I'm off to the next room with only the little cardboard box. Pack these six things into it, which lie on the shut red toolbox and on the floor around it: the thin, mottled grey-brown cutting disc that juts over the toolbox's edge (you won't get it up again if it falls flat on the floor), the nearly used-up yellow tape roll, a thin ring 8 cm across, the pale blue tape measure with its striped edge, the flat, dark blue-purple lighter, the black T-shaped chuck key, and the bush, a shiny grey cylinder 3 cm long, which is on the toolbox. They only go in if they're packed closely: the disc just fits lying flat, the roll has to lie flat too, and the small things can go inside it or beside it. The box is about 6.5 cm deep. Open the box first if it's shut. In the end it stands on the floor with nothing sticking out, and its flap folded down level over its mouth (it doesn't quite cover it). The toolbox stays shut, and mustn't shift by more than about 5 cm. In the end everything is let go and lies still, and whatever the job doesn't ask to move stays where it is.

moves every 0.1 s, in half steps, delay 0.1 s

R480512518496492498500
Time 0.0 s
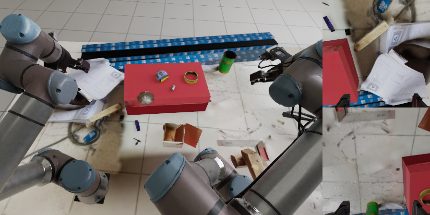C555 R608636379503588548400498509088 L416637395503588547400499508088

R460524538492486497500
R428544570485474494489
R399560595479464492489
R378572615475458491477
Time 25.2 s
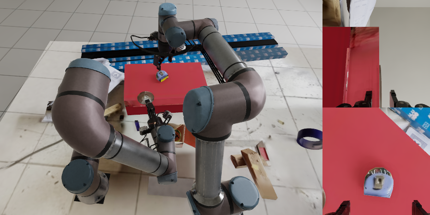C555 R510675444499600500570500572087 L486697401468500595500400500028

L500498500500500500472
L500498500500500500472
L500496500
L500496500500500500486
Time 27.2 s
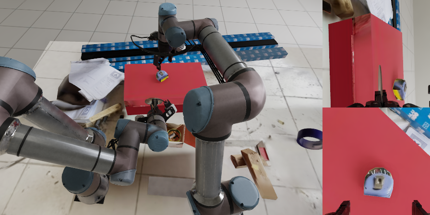C555 R510675444499600500570500572087 L498685387499553585505415553003

L573508440442606514497
L571512440451614511497
L571514440457618507497
L565518441468622502497
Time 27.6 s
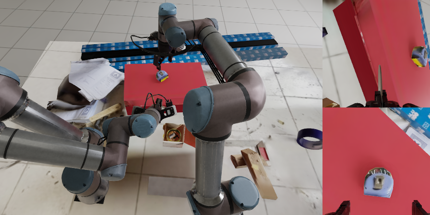C555 R510675444499600500570500572087 L505687381525572565532430564003

L561522444476622497497
L550528447489620491497
L542532450498618486497
L533538453504616478497
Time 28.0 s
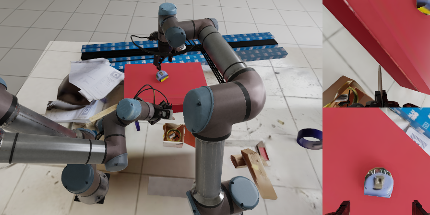C555 R510675444499600500570500572087 L513691373555576534563436544003

L527542455509614473497
L523544458512610469497
L519544458512608467497
L514538465511588471497
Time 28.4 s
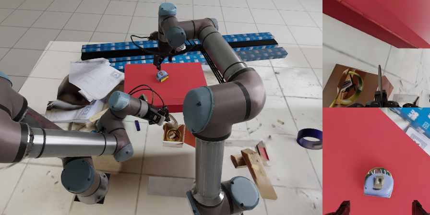C555 R510675444499600500570500572087 L516696369571570509568429514003

L511528473509572475497
L506518483506546483497
L503512490503528488497
L503506494501514494497
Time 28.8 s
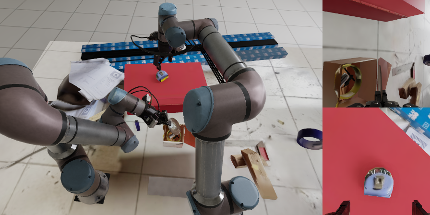C555 R510675444499600500570500572087 L517699365577563491562422493003

L500504498500508496497
hold
hold
hold
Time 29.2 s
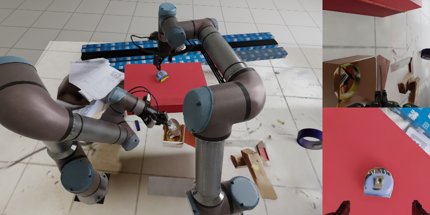C555 R510675444499600500570500572087 L517700365578562489561421491003

hold
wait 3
R491528507500504500500 L504516498
R484556514500510500500 L508534497
R477596522500514500500 L515558496
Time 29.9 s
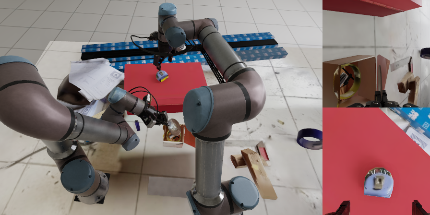C555 R510676444499600501570500571087 L518700365578561488561421491003

R473630523500518500500 L517578494
R478628520500514500500 L517580494
R485616512500510500500 L515578496
R491584507 L511562495
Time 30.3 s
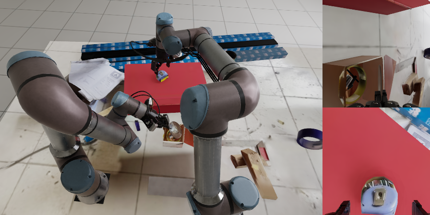C555 R507690447499600501574500567087 L520709365578561488561421491003

R496554504 L506548497
R498528502 L502532496500500502514
R500514500 L500520498500500502507
R500504500500500500460 L500510498500500500507
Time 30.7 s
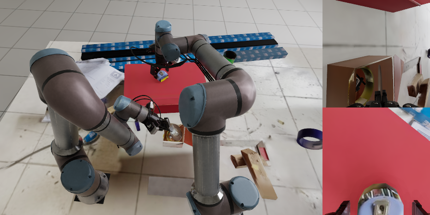C555 R506696447499600501575500566087 L521714365578561488561421491003

R500500500500500500460 L500506498500500500507
R500498500500500500460 L492498499
L486492500
R500496500498500500460 L463472504
